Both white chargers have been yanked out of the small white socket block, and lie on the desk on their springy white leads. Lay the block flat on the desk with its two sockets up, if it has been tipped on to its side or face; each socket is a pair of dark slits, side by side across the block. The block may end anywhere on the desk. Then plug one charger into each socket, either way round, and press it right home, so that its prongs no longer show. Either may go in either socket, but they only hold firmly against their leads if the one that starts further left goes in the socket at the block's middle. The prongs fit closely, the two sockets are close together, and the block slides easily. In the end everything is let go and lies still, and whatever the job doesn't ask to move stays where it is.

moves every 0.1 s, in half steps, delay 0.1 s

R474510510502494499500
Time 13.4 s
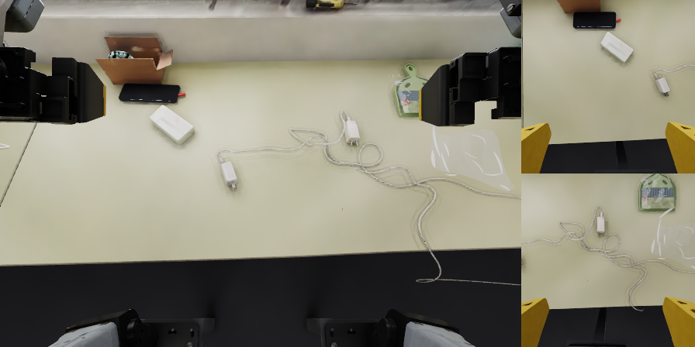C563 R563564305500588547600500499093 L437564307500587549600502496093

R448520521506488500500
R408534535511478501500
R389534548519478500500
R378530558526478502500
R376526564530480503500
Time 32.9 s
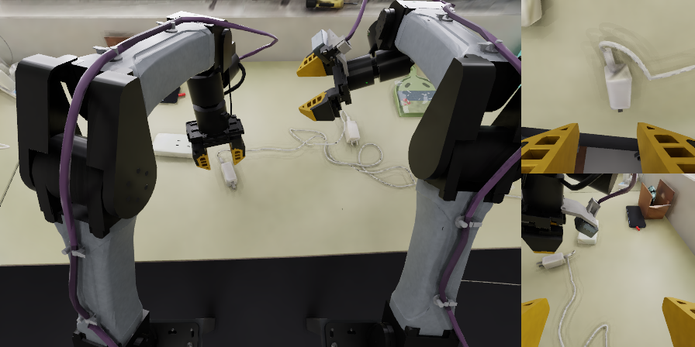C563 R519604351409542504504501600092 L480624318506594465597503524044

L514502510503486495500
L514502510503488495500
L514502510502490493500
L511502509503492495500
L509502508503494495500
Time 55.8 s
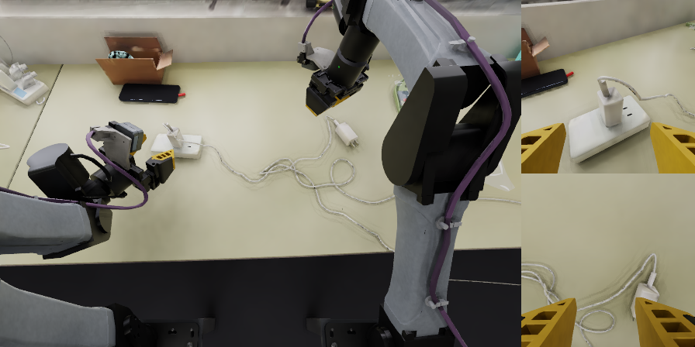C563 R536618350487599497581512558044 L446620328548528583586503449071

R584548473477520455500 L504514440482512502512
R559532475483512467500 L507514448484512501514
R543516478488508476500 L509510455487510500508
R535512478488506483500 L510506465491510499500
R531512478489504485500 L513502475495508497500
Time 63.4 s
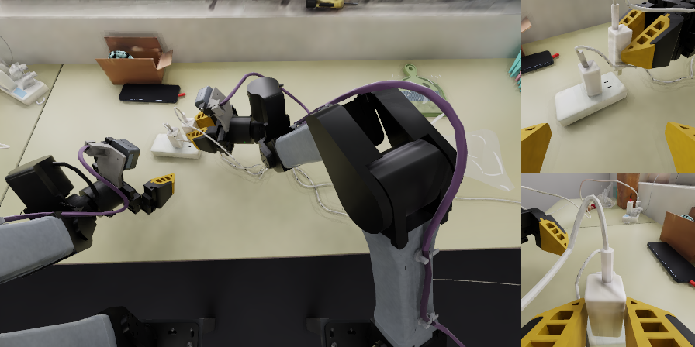C563 R461618337403519516516501599025 L446622318553537577583500443092

hold
hold
R488508502503496501490
R476512503505490503490
R474516504507490502490
R477516499507490502490
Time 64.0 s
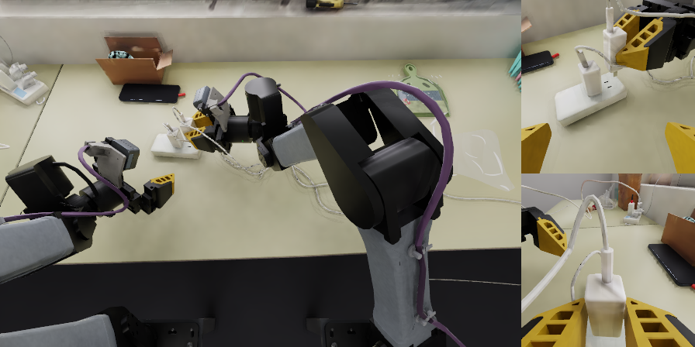C563 R459619338402517514514500599025 L446622318553537577583500443093

R488508495504494501490
R495504497
R497500497
hold
hold
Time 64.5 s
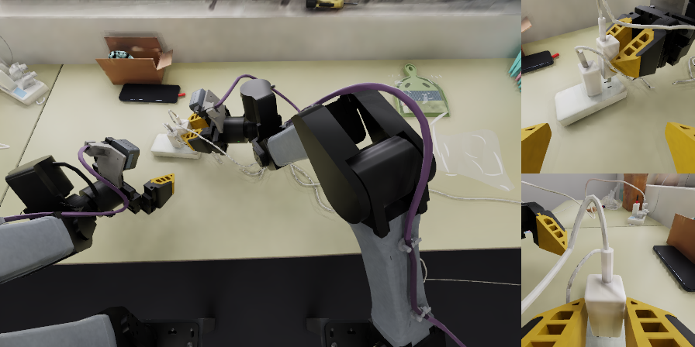C563 R457621338402516511511499599025 L446622318553537577583500443093

hold
hold
hold
hold
hold
hold
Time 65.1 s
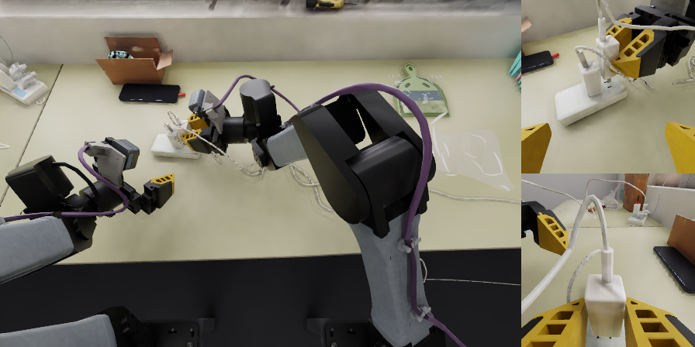C563 R457621337402516511510498599025 L446622318553537577583500443093

hold
R500508500
R502514499
R502520499497500499490
R501524497495500497490
R501524497
R501524497495500497490
R501518497
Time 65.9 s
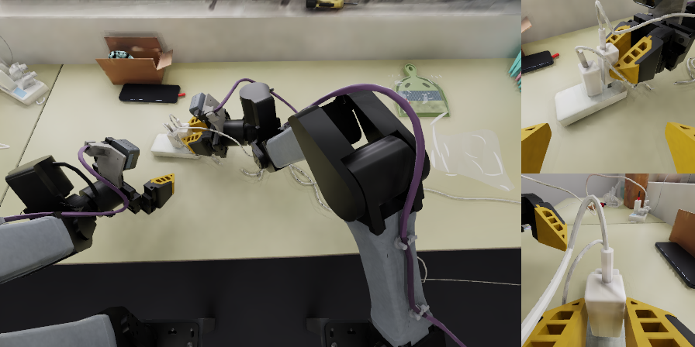C563 R457623337402517510510499599025 L446622318553537577583500443093

R502512499
R502506499
R502506499
R502506499
R502506499
R502504499
R502504499
R502504499
R502504499
R502504499
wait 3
R504510499
R503520497
R505530496495502497490
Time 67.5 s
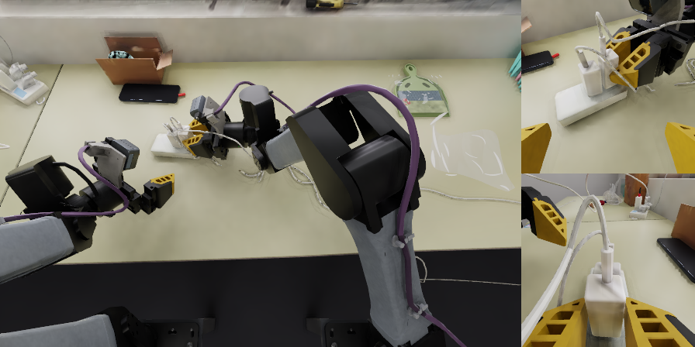C563 R457625337402518510510500599025 L446622318553537577583500443093

R506542494492502494490
R513568488479504486490
R519594479468506479490
R526624471456508472490
R534650462445510465490
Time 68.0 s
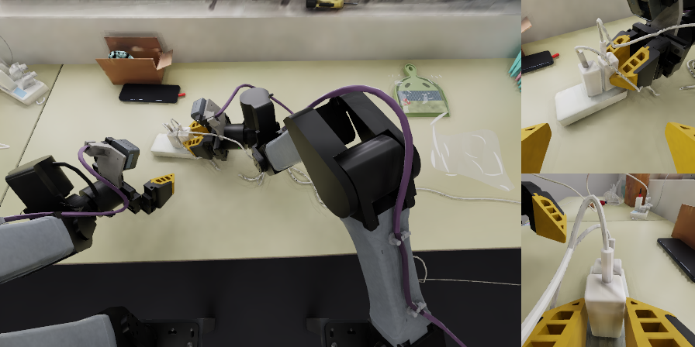C563 R457626337402517510510499600025 L446622318553537577583500443093

R534644462447510466490
R534642462447510466490
R534642460447510466490
R534642460447510466490
R534642460447510466490
R534642460447510466490
R534642460447510466490
R534642460447510466490
R521596474466506479490
R510548491484504490490
R505526494492502496490
R502506499500502500490
R502508499
R502508499
R502508499497502499520
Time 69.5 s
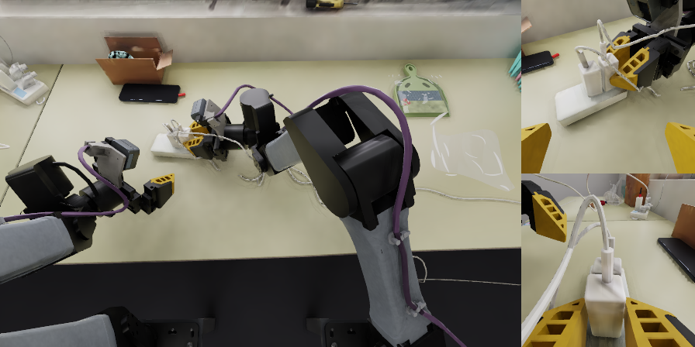C563 R457627337402517510510498600025 L446622318553537577583500443093

R502508499497502499520
R502508499497502499518
R502506499
R502504499
R502504499
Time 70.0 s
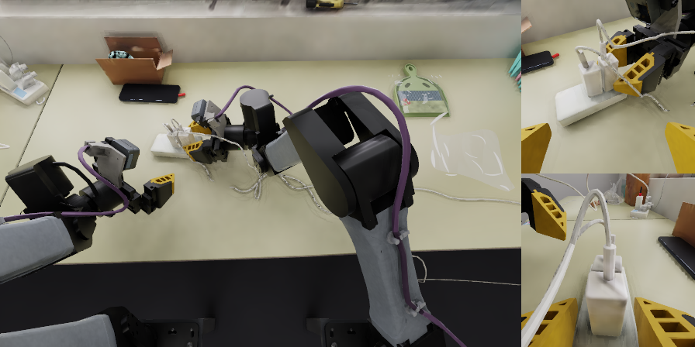C563 R457627337402517510510499600044 L446622318553537577583500443093

R529494497504502499500
R557484495508500498500
R572460496537494497500
R579422504568488497500
R555408508593482496500
